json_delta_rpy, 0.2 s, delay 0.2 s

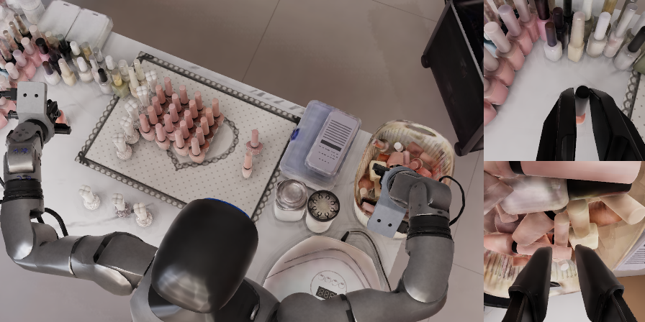R 344 -205 105, 35 9 -93, -2 100 8, 19. L 251 452 99, 75 27 -60, 33 -94 0, 12. Camera -163 -116 1320, 34 14 -93, 38 -93 0

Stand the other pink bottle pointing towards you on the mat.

{"right": {"position": {"x": 2.4, "y": 0.9, "z": -7.0}, "grip": 0.21}, "left": {"position": {"x": -2.0, "y": -0.4, "z": 1.2}, "rotation": {"roll": -0.2, "pitch": 0.1, "yaw": 0.1}, "grip": 0.28}}
